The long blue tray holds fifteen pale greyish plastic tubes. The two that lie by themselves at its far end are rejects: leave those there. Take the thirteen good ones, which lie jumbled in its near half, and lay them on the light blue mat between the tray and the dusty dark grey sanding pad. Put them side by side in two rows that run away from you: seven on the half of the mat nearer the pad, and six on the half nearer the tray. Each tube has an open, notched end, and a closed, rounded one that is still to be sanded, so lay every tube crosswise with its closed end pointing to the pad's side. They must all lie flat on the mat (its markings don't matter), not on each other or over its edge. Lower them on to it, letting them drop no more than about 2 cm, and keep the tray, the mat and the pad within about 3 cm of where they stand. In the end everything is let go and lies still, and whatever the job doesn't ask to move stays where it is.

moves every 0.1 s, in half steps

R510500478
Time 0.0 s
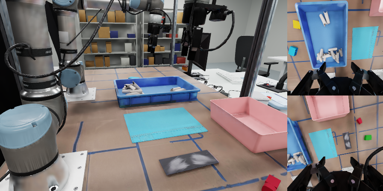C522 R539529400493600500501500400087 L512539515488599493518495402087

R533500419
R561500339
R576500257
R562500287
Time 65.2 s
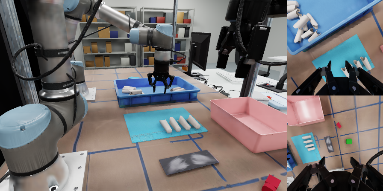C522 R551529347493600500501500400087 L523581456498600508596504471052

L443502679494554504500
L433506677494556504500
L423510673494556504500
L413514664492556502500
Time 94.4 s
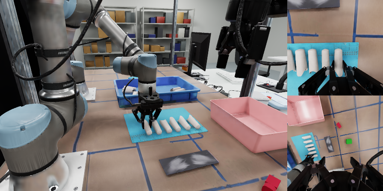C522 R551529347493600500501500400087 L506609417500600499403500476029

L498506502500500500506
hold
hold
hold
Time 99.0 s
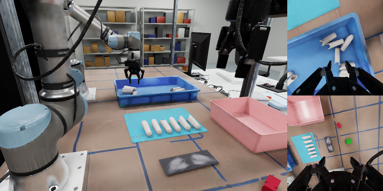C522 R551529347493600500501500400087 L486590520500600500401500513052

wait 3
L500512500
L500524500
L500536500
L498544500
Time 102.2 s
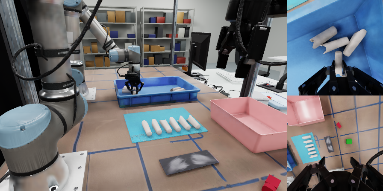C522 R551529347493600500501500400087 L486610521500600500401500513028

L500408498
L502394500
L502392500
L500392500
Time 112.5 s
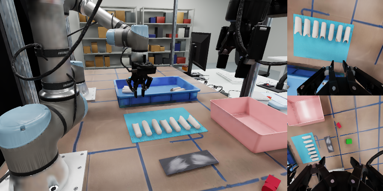C522 R551529347493600500501500400087 L497582449499600502410500456034

L512492736500438498500
L489496756498430498500
L486498708498442498500
L466504731498432498500
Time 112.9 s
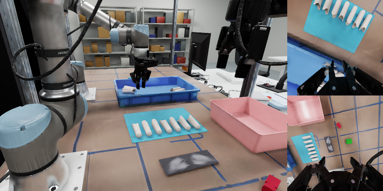C522 R551529347493600500501500400087 L497581477499600501425500434034

L442510743498424500500
L447510693500438500500
L424516705500430500500
L404522700500426498500
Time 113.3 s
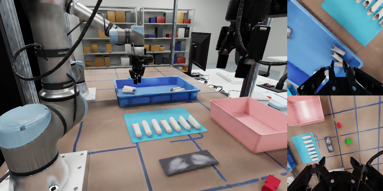C522 R551529347493600500501500400087 L491582503499600501446500416034

L386530702500420498500
L373536692500416498500
L371538666500420498500
L380538634500428498500
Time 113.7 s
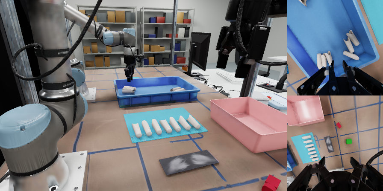C522 R551529347493600500501500400087 L478585524499600500473500404034

L398534602500442498500
L425528571500456498500
L451518543500472500500
L472512523500484500500
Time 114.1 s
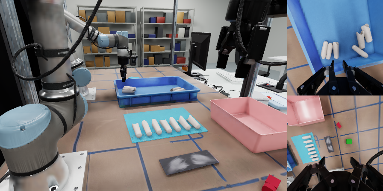C522 R551529347493600500501500400087 L467589536500600500496500400034

L486506512500492500500
L494502506
hold
hold
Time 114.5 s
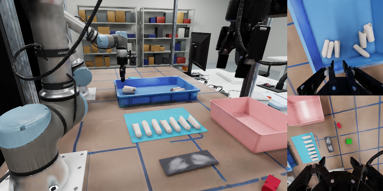C522 R551529347493600500501500400087 L465590537500600500499500400034

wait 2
L500512500
L500524500
L500536500
L500544500
L500538500
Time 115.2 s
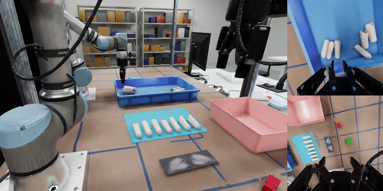C522 R551529347493600500501500400087 L465593537500600501499501400034

L500540500
L500542500
L500546500
L500548500
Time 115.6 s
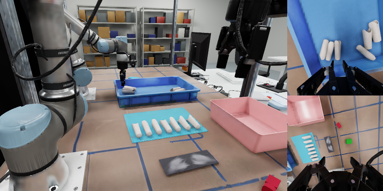C522 R551529347493600500501500400087 L465598538500600501500501400034

L500540500
L500540500
L500540500
L500544500
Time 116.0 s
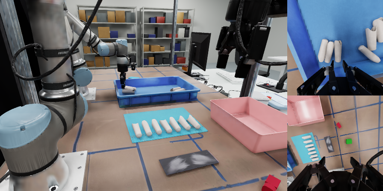C522 R551529347493600500501500400087 L465603538500600501500501400034

L500548500
L500550500
L500550498
L500538498498500500466
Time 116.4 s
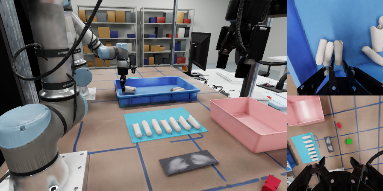C522 R551529347493600500501500400087 L465609538500600501500501400034

L500526498498500500466
L500514498498500500466
L500508500
L500504500500500500475
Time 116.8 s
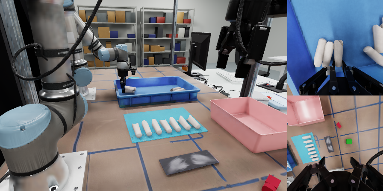C522 R551529347493600500501500400087 L465611538500600500500500400025

L494498498500500500475
L496498498500500500475
L496498498
hold
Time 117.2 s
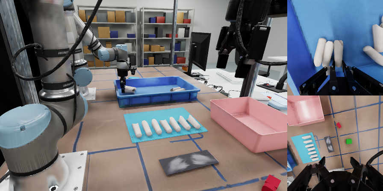C522 R551529347493600500501500400087 L465610537500600500500500400025

hold
hold
L498466498
L500430500
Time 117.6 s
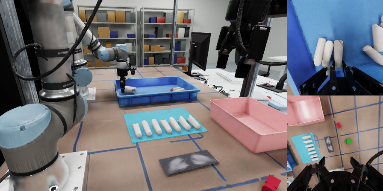C522 R551529347493600500501500400087 L464610537500600500500500400025

L500406500
L502394502
L502392500
L502392500
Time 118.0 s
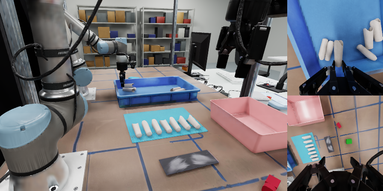C522 R551529347493600500501500400087 L464598537500600500500500400025

L518390484500490500490
L537386469500478500490
L553384453500468500490
L565380441500462500490
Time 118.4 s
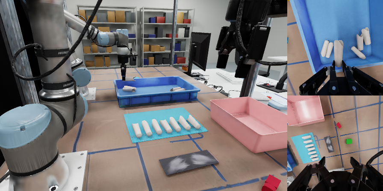C522 R551529347493600500501500400087 L468585534500600500507500400025

L571380435500458500490
L573380433500458500490
L557410447500468500490
L539438463500478500490
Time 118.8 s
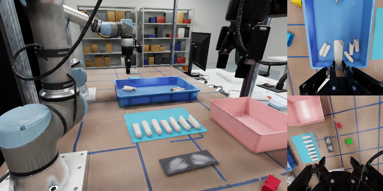C522 R551529347493600500501500400087 L476571527500600500523500403025

L522464478500488500490
L512482488500494500490
L506492494
L504496498
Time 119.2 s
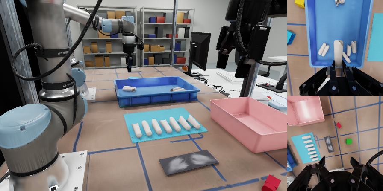C522 R551529347493600500501500400087 L477568525500600500527500404025

hold
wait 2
L504498500
L510498498500496500490
L518496496500492500490
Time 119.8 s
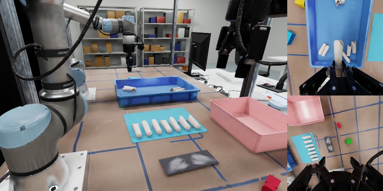C522 R551529347493600500501500400087 L478568525500600500528500404025

L530494493500486500490
L542492489500480500490
L556490485502474500490
L568490481502468500490
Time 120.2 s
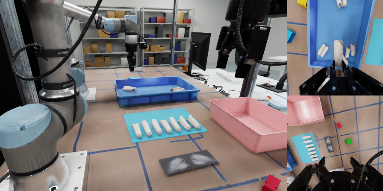C522 R551529347493600500501500400087 L482567524500600500535500406025

L580492475502462500490
L591494470502458500490
L601496462500452500490
L611500454500448500490
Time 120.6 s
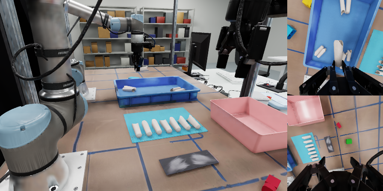C522 R551529347493600500501500400087 L492566521499600501550501414025

L619504444500446500490
L625510436502442500490
L629516426502440500490
L632524416502438500490
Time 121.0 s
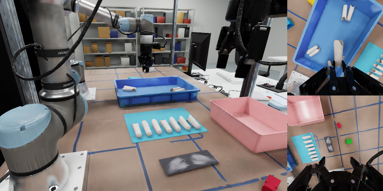C522 R551529347493600500501500400087 L507567514499600501569501428025

L634530406502436500490
L634538396502434500490
L630546388502434498490
L626554380502434498490
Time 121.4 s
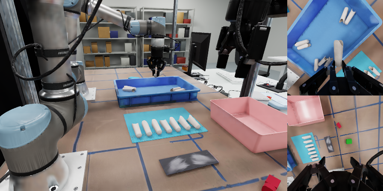C522 R551529347493600500501500400087 L523571502499600501586502449025

L620560374502434498490
L614566368502436498490
L606572364502436498490
L596576362502438498490
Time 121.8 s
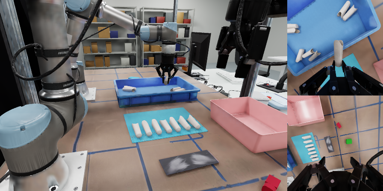C522 R551529347493600500501500400087 L537578487499600502597501474025

L586578362502440498490
L576578363502444498490
L566578367502448498490
L558576373502450498490
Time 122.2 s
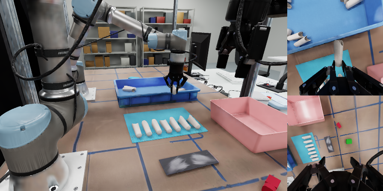C522 R551529347493600500501500400087 L546588471499600503600501498025

L548574381502454500490
L540568391502460500490
L532562403500464500490
L525554418500470498490
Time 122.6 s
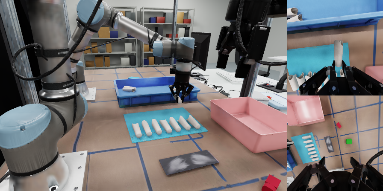C522 R551529347493600500501500400087 L552596457499600503599501516025

L517544434500476498490
L513532452500484498490
L509520468500490500490
L504512482
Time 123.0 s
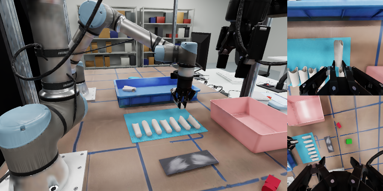C522 R551529347493600500501500400087 L553600451499600503597500523025

L502508490
L500504494
L500504496
hold
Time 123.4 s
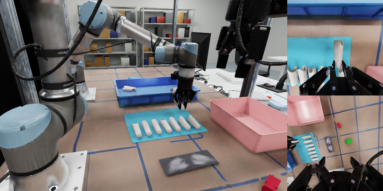C522 R551529347493600500501500400087 L554600450499600503597500524025

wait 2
L500514498
L500524498
L500536500
L500544500
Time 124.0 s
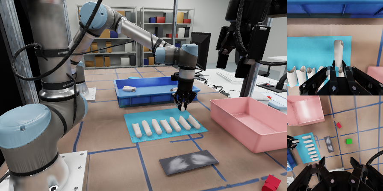C522 R551529347493600500501500400087 L554603450499600503597500524025

L498548500500498500490
L498550500
L498544500
L498534500498498498514
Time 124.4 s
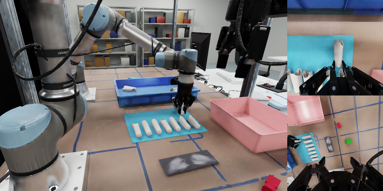C522 R551529347493600500501500400087 L554608450499600503597500525025

L498522500498498500506
L498512500498500500506
L500506502500500500506
L500504502
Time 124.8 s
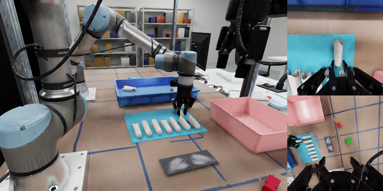C522 R551529347493600500501500400087 L554610450499600502597500525032

L500502504
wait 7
L500462500
L500424500
L482388516500516500500
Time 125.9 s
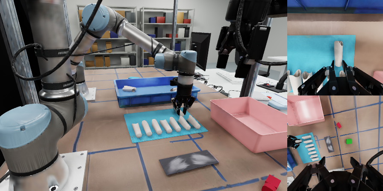C522 R551529347493600500501500400087 L553608450499600503597501525030

L463364529500532498500
L441356549500546500520
L423356561500556500520
L435392551500546500520
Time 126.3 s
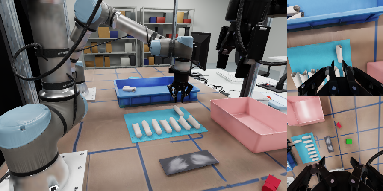C522 R551529347493600500501500400087 L548591455500600503600500509036

L453426535500532500520
L472458521500518500508
L486478510500510500500
L492488504
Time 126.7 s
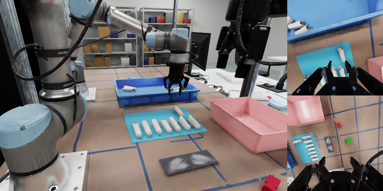C522 R551529347493600500501500400087 L543585458500600503600500499051

L496492502
L498494500
L498496500
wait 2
L496494506
L488490524498504500500
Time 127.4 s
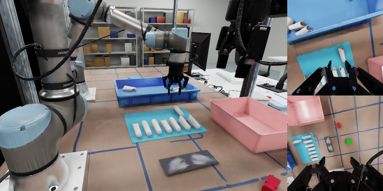C522 R551529347493600500501500400087 L543584459500600503600500497051

L473486550498510500500
L455482581498518500500
L432478611498526500500
L410476636498532500500
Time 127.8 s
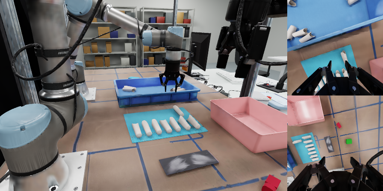C522 R551529347493600500501500400087 L539583466500600502600500493051

L385478654498538500500
L361484666498542502500
L339492667498546502500
L321502661498550502500
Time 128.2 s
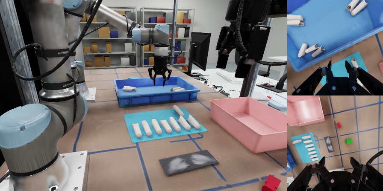C522 R551529347493600500501500400087 L525580485500600502597501477051

L309514649498550500500
L304524633498550500500
L306534615498548500500
L314542595498546500500
